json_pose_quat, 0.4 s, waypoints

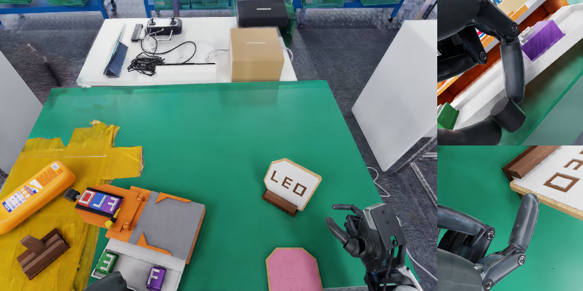R 370 -306 151, 55 78 -30, 74 -62 -27, 37, tips 80 128 64, 55 135 145, 33 95 74, 11 104 76, -11 113 68. L 214 193 24, 34 -10 -94, -18 97 -17, 17, tips 44 -128 82, 5 -125 143, -10 -96 73, -31 -98 75, -50 -97 68. Camera 153 -23 734, 59 -2 -81, -2 -100 1
{"right": {"position": [0.370, -0.306, 0.151], "rotation": [0.346, -0.760, -0.265, -0.482], "gripper": 0.037, "thumb": [0.080, 0.128, 0.064], "index": [0.055, 0.135, 0.145], "middle": [0.033, 0.095, 0.074], "ring": [0.011, 0.104, 0.076], "little": [-0.011, 0.113, 0.068]}, "left": {"position": [0.214, 0.193, 0.024], "rotation": [0.167, -0.105, 0.978, -0.067], "gripper": 0.017, "thumb": [0.044, -0.128, 0.082], "index": [0.005, -0.125, 0.143], "middle": [-0.010, -0.096, 0.073], "ring": [-0.031, -0.098, 0.075], "little": [-0.050, -0.097, 0.068]}}

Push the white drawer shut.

{"right": {"gripper": 0.040, "thumb": [0.079, 0.128, 0.064], "index": [0.055, 0.134, 0.145]}, "left": {"position": [0.271, 0.176, 0.025], "gripper": 0.000}}
